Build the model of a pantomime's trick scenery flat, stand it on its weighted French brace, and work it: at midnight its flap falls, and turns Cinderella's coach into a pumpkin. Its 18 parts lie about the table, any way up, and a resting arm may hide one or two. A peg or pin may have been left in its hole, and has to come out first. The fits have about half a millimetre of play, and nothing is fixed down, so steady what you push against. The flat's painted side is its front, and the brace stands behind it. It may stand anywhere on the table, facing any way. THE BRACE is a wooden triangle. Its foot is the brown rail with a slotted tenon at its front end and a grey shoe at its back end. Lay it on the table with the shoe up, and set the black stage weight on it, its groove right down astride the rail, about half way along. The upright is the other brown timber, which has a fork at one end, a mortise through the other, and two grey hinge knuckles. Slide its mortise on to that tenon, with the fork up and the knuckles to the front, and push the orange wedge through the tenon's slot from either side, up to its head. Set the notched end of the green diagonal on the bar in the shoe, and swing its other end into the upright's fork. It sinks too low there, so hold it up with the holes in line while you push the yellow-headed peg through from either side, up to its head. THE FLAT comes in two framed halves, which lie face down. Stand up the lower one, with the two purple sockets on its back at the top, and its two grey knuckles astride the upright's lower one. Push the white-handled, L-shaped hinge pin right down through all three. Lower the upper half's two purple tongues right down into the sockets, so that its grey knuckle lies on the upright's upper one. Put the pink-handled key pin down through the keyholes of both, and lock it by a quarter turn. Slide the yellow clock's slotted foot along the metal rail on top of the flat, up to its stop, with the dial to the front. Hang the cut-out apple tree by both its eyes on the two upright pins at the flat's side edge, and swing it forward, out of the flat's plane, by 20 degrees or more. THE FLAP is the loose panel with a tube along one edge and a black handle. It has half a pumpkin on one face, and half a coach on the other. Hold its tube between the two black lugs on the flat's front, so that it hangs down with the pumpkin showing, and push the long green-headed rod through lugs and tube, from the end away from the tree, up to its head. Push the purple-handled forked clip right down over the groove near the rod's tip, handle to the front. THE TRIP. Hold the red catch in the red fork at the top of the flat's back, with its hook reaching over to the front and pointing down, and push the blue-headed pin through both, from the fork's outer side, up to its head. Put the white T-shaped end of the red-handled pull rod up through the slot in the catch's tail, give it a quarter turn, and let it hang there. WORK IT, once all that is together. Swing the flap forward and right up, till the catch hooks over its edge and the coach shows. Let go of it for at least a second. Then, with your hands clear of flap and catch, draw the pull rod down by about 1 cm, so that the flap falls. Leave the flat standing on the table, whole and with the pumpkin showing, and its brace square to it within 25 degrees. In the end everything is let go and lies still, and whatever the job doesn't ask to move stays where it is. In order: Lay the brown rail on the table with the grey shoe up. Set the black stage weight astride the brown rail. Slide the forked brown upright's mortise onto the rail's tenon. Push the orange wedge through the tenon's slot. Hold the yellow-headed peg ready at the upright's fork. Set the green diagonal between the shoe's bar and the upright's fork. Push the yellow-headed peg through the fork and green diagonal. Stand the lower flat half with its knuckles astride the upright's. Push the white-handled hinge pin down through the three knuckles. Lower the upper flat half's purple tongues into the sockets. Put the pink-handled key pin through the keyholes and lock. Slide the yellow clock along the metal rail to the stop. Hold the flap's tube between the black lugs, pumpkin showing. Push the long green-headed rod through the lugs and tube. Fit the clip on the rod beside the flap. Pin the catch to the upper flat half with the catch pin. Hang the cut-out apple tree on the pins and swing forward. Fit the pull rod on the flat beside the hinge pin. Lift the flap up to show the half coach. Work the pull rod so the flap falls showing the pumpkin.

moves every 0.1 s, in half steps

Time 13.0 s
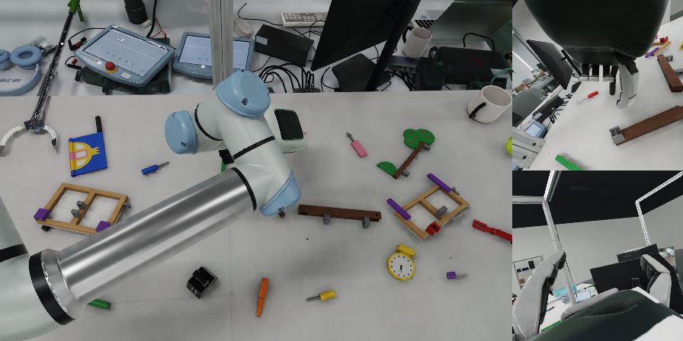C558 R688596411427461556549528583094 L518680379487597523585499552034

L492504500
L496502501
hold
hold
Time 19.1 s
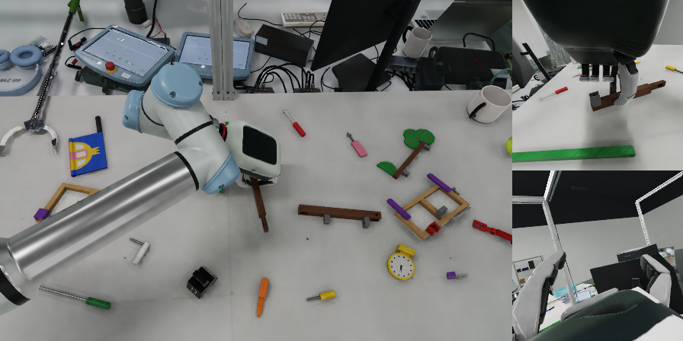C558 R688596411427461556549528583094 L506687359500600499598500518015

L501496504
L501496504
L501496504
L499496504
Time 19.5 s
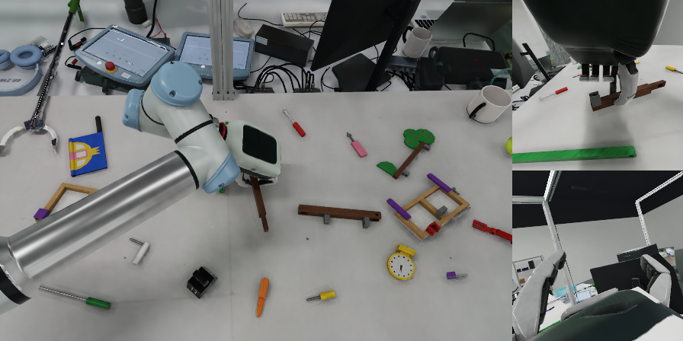C558 R688596411427461556549528583094 L506687359500600499598500518015

hold
hold
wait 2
L502512500
L503522503502502500490
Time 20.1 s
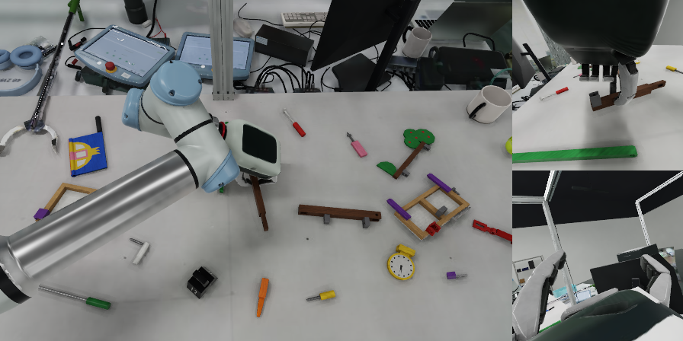C558 R688596411427461556549528583094 L506687360500600500598500518015

L503530503
L505530497502504500490
L503524497
L503520497
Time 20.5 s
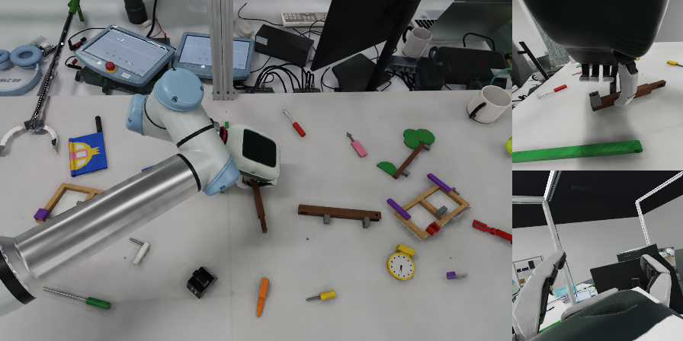C558 R688596411427461556549528583094 L506691361500600501599500517015

L503516497
L503516497
L503510497
L503506497
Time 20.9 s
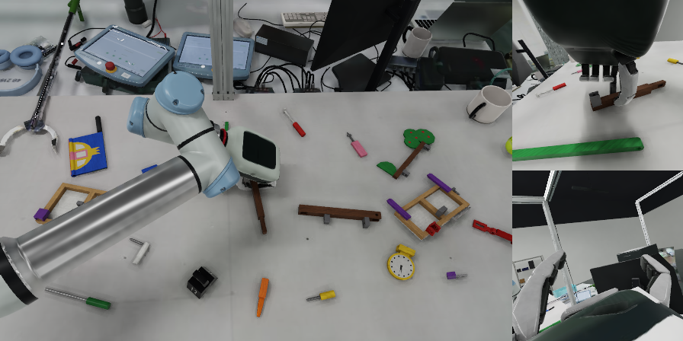C558 R688596411427461556549528583094 L506693361500600501599500516015

L503502497500500500514
L503502497500500500507
L501504496
L501504494
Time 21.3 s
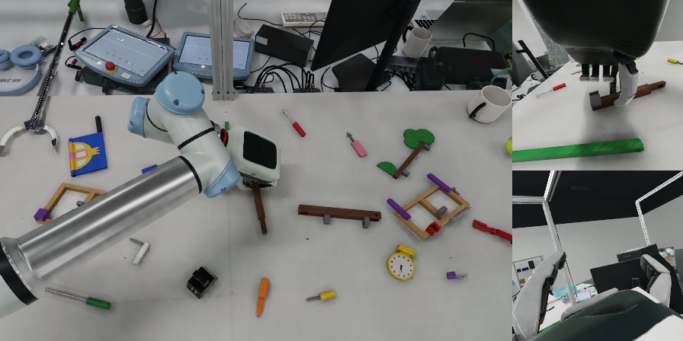C558 R688596411427461556549528583094 L506693361500600501599500516016

L501504496
L498504498
L494500499500500500515
L494494499500500500515
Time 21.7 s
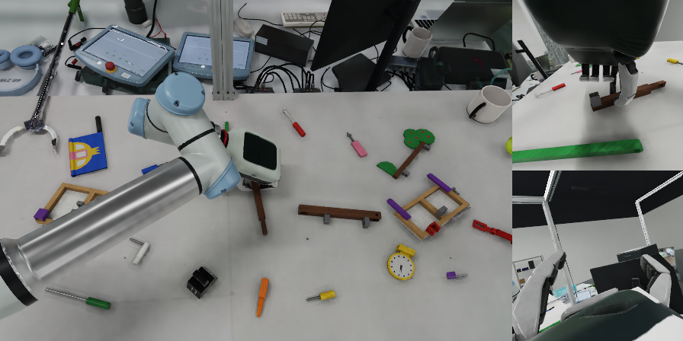C558 R688596411427461556549528583094 L507693360500600501599500516021

L496494499500500500509
L496496501500500500505
L495500503500500500505
L495500503
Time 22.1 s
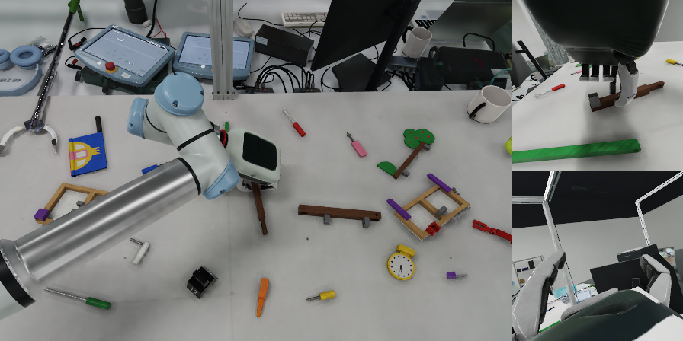C558 R688596411427461556549528583094 L506693360500600501599500516024

L497498503
L497496503
L500498502
hold
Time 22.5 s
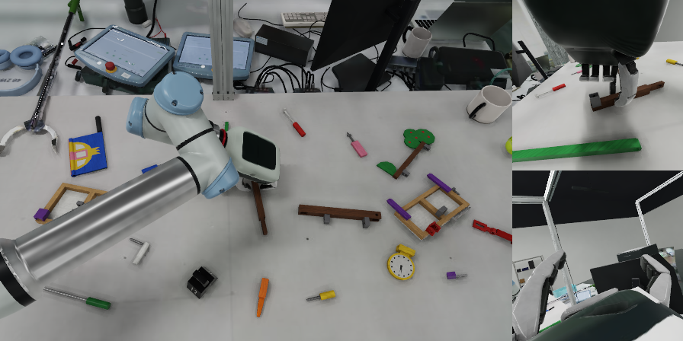C558 R688596411427461556549528583094 L506693360500600501599500516025

hold
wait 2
R484506500498498498460 L500486500
R467512503497494493460 L500472500
R427528504495488487484 L500452500
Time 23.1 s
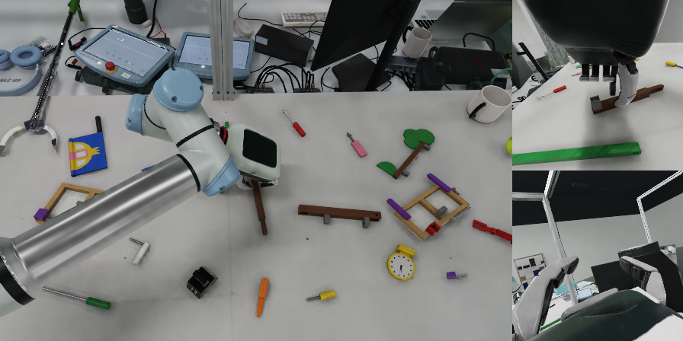C558 R684598411425463555548527584055 L506689360500600501599500516025

R401536504493486484500 L496446499
R369546501494480480500 L491428484494502499500
R359552497493478478500 L489416469486504499500
R353558489494476474500 L476396443478508499500
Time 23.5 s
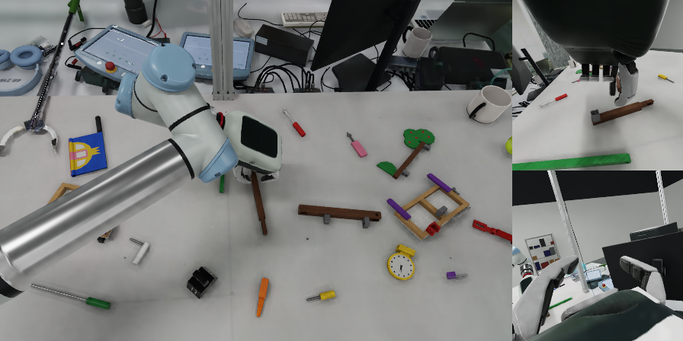C558 R662607411415476546541525588055 L505676356501600495599500514025

R352556485494476474500 L469386427473510500500
R353558477496476474500 L461380419473512502500
R354558473495476476500 L453390419472510504500
R354558467497474477500 L444398420476510507500
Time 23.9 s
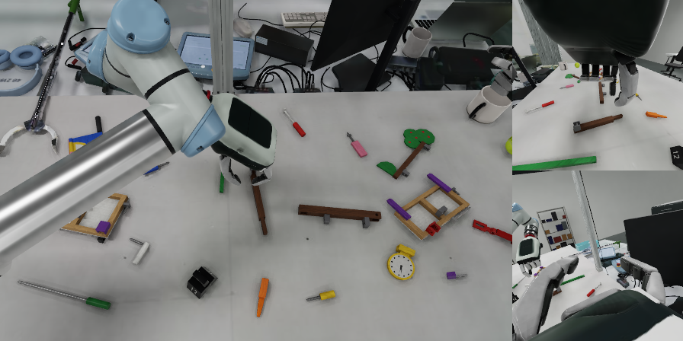C558 R636617406406492533531522592055 L498654342499598479600503507025

R357558463497474477500 L441404417476510507500
R358558455499474475500 L437418416479512512500
R359558452499474475500 L435428415479514512500
R363558446499472475500 L424448403480522514500
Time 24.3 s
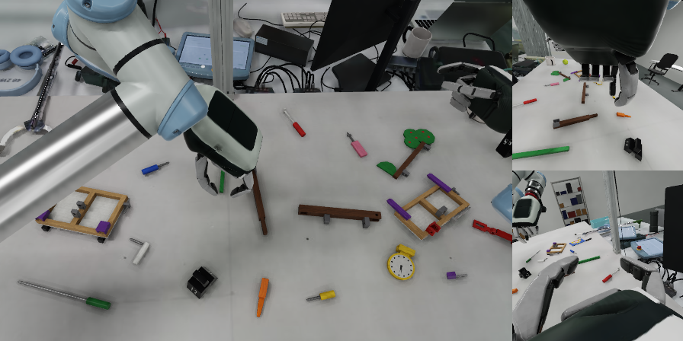C558 R610628398402507517518519596055 L487639326490593466599510498025

R363556442499472477500 L416462391480528516500
R367556435501472478500 L407496385481536518500
R368556433503472478500 L407518386481540518500
R371556428505470479500 L410550391482548516500
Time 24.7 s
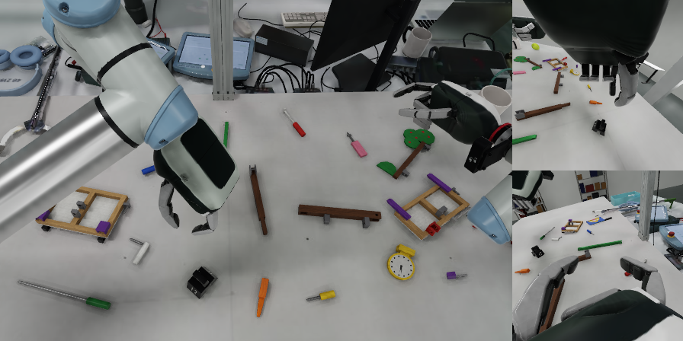C558 R586639387402521500504517599055 L470638306471587460595519474025

R372554424505470479500 L413564396484552515500
R375554418505470479500 L416582409486556509500
R375552416507470479500 L415590415486556507500
R379552411506468481500 L424598429487550505500
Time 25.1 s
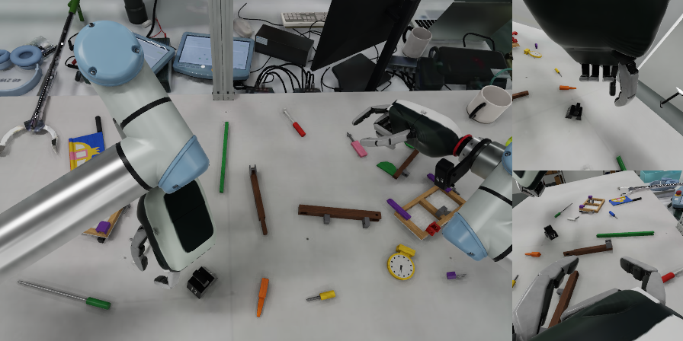C558 R566648374407533485489514598055 L457650291455582464581521445025

R382550407508468481500 L428600438489544504500
R385548402508468481500 L443592454491530502500
R387546400510468482500 L451584464494522501500
R390544397510466484500 L468562476496512501500
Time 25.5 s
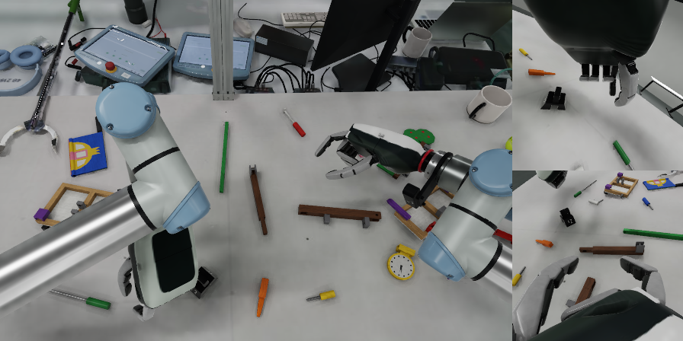C558 R543658354418546467469511594055 L445669282446579471565518427025

R393542394511466486500 L475548482498508500500
R404536400511468488500 L488526489
R413532406511472488500 L492516492
R421528414510474490500 L499506496
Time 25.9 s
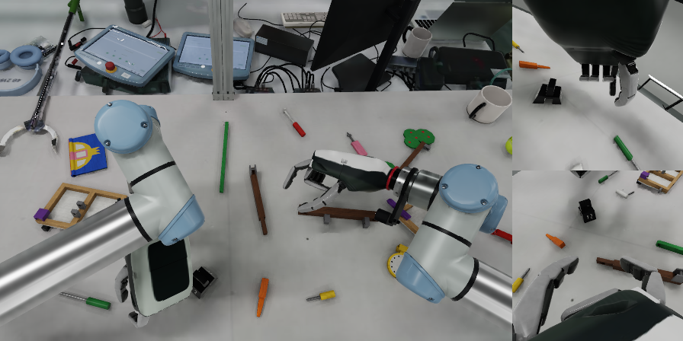C558 R526665337429555456452508587055 L442673281445579472564518425025

R421526414512474491500 L499504496
R418526412512472492500 L501502496
R408528407514470491500 L501502496
R402528408514470493500 L501502496
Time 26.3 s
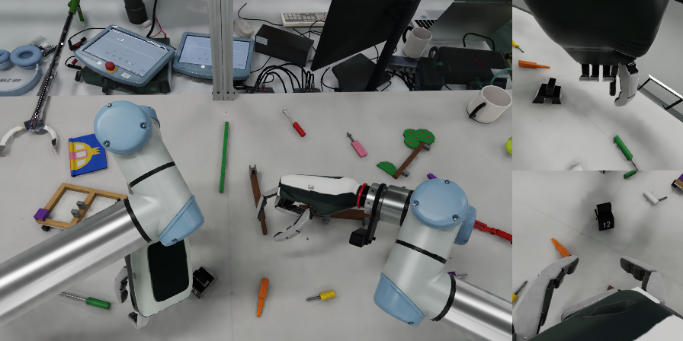C558 R511670320441563449437504578055 L442673280445579472564518425025

R401528414514472493500 L501502496
R397526429513474497500
R395524439511476496500
R405518460509482498500
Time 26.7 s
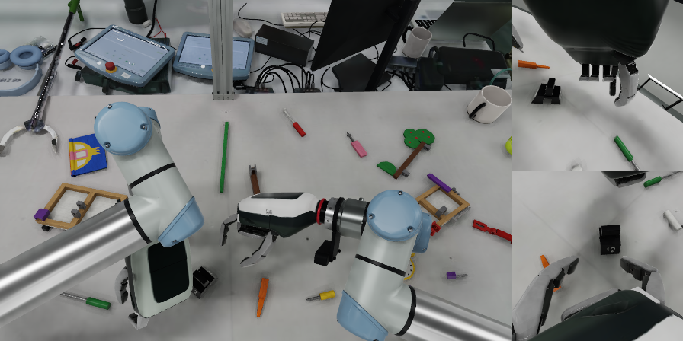C558 R492674308451569446426500567055 L442674280445579472564518425025

R419514469507488497500
R444508483504492499500
R461506489504494499500
R482502496
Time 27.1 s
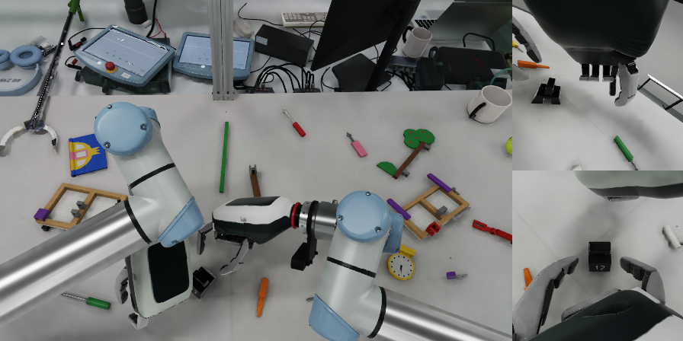C558 R482676305455571445422499563055 L442674280445579472564518425025

R492502498
hold
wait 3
R495510493
R492520488498502500500
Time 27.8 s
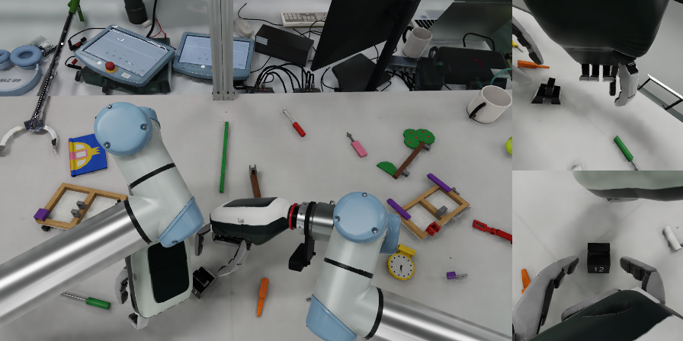C558 R481677304455571445422499563055 L442674280445579472564518425025

R489530485
R491532486496504499500
R489532483
R488530483
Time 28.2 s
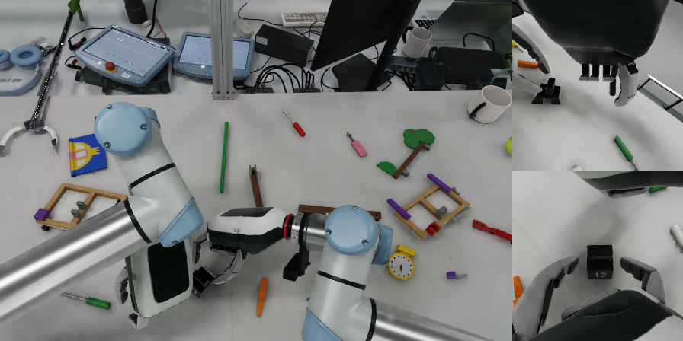C558 R480683301455570445423500564055 L442674280445579472564518425025

R489526487
R490520490
R493512494
R495508495
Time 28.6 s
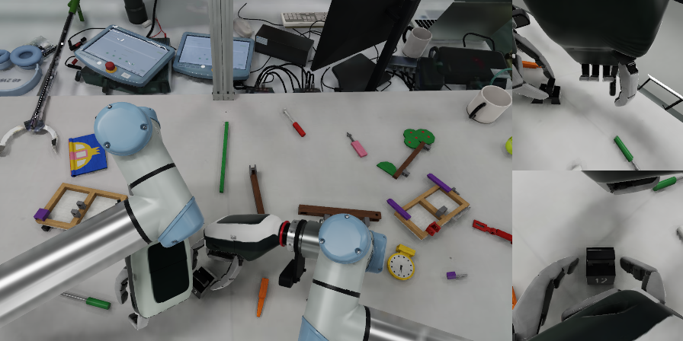C558 R478686299455570445423500564055 L442674280445579472564518425025

R498504498
hold
hold
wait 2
R500502500500500500491
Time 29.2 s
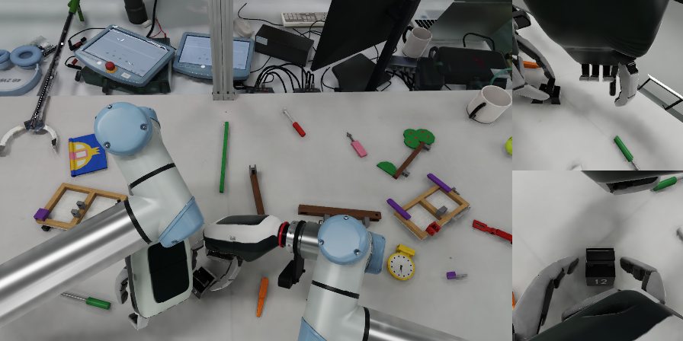C558 R478686299454570445423500564053 L442674280445579472564518425025

R498502500500500500491
R498504500500500500485
R498502500500500500489
R498500500500500500464
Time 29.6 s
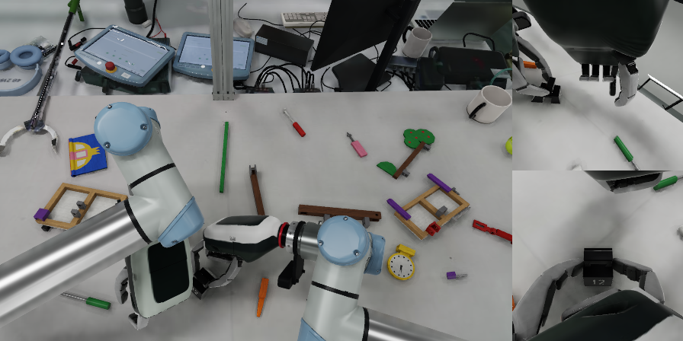C558 R478687299455570445423500564036 L442674280445579472564518425025

R498500500500500500468
R498500500500500500469
R498500500500500500469
R498500500500500500469
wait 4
R500482500
R500464500
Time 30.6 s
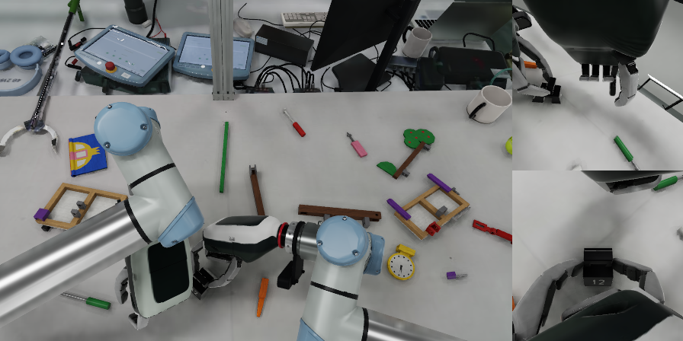C558 R477686299455570445423501564035 L442674280445579472564518425025

R501440504
R500428510500502500490
R509444533498510500490 L504502511500508498500
R517468553498518500490 L507504524503512495500
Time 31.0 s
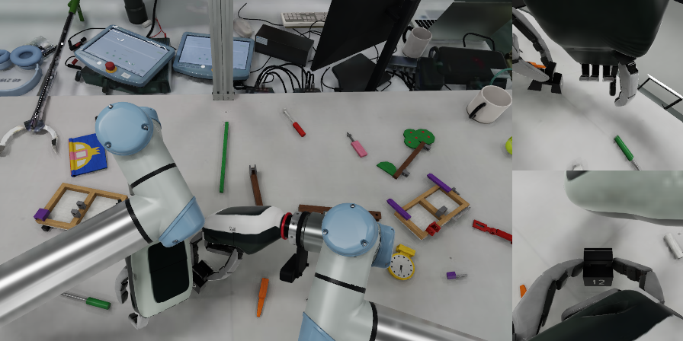C558 R478676302453570446425502567035 L442674281445579473562517424025

R534492592498530500490 L518510555509526490500
R547500611498538498490 L528512576512534484500
R561502629498544498490 L539512607515548479500
R567504630498546498490 L547512619518552475500
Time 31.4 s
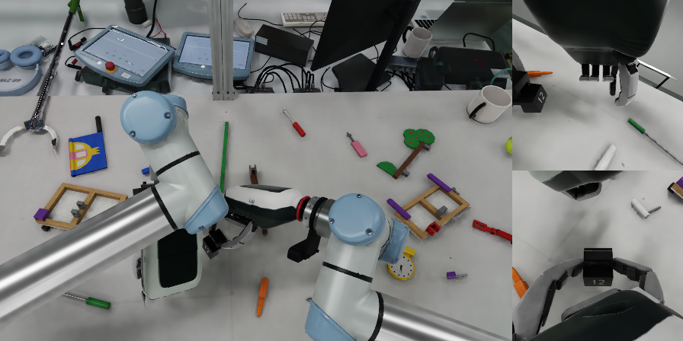C558 R486676321443570458443503582035 L448677295450586492544518412025

R571504623500542500490 L552510633520554476500
R568504614500540500490 L552510633519552478500
R566504599502534500490 L553508635519552480500
R563504592502532500490 L554510633519552480500
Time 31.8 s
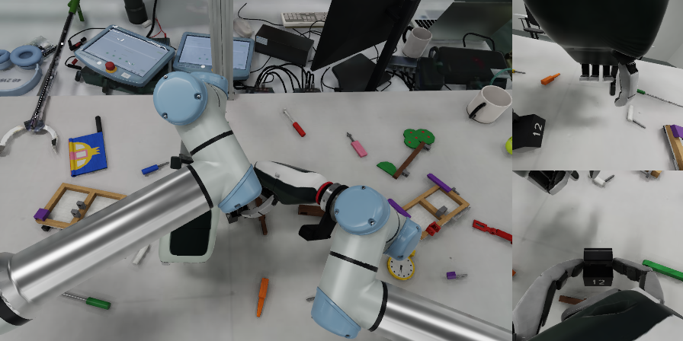C558 R498677341434570473465503594035 L457679319464592518516524404025

R556504578504526501490 L551510635519552482500
R554506570504526501490 L549512634518550484500
R540504550504518501490 L547514638520550486500
R530504538502514500490 L547516638520550486500
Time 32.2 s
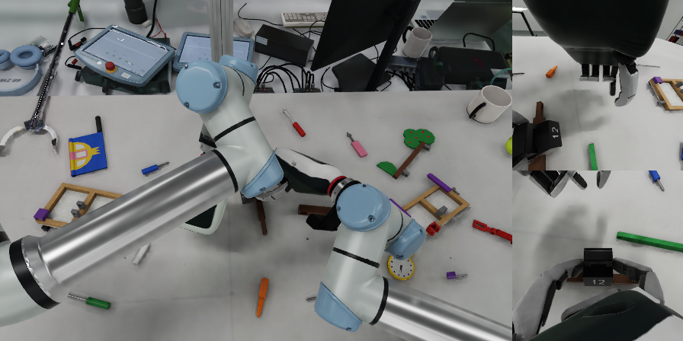C558 R506678352431571484478501598035 L466683343483591537488535407025

R516502520502506500490 L545518637519550488500
R513500515 L543518635519548488500
R505496507 L538514623519544490500
R505498503 L534512612518538492500
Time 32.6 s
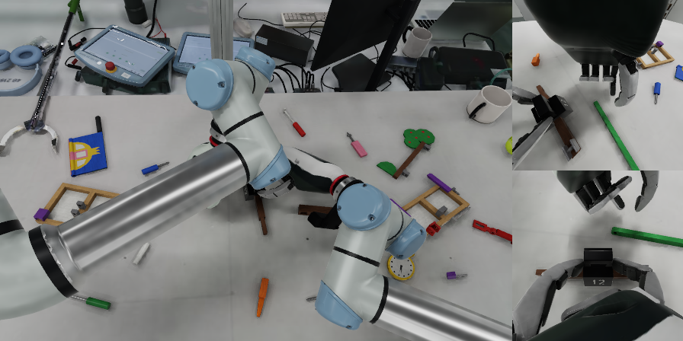C558 R508678354431571486480500598035 L474687366503587550465547419025

R503498503 L527506590515530495500
L522504575513526497500
L515498551509518498500
L510498537507512497500
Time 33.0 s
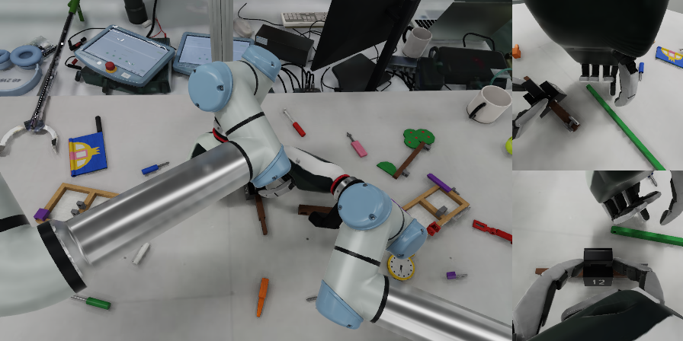C558 R508678355431571486481500598035 L477689378512583555454554429025

L506494520
L501494513
L497496505
L497496505
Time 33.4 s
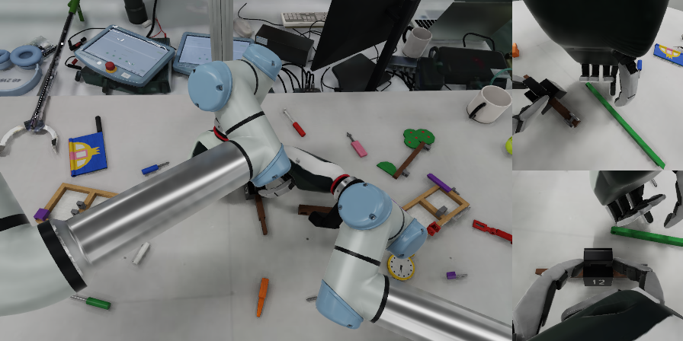C558 R508678355430571486480500598035 L478688380514582555454555430025

L497496505
L499496504
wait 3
R504508501498500498490
R508514502
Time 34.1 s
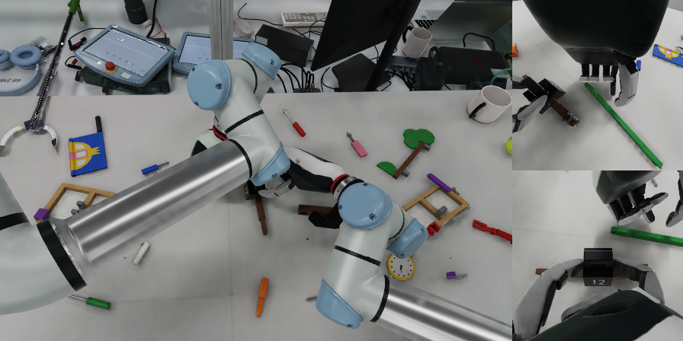C558 R509678355431571486480500598035 L478688380514582556454555430026

R508518502
R502516500
R502512500
R502508498
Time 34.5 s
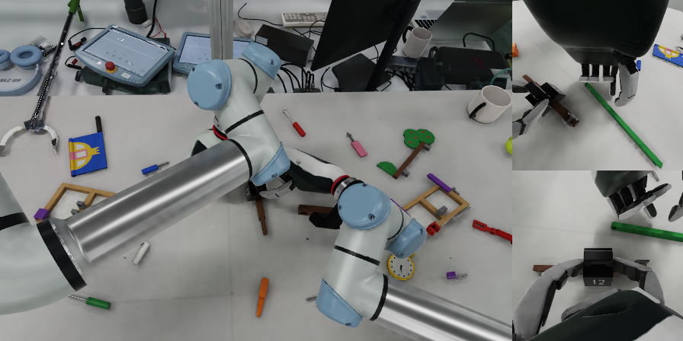C558 R509680355431571486480501598035 L478688380514582556454555430026

R500504498
R500504498
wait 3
R500504498
R500506500
R500508500
R500510500
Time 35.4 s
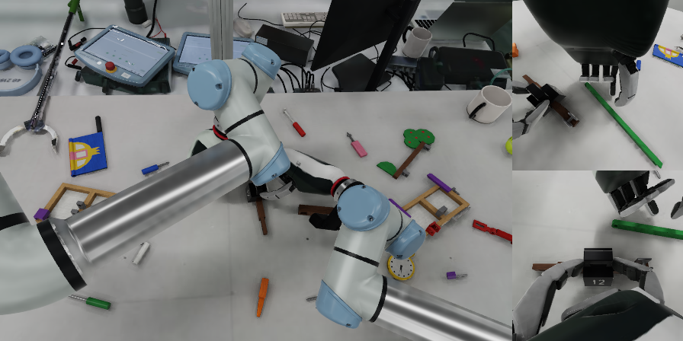C558 R509682355431571486481501598035 L478688380514582556454555430026

R498510500
R500510500
R500510500
R500506500
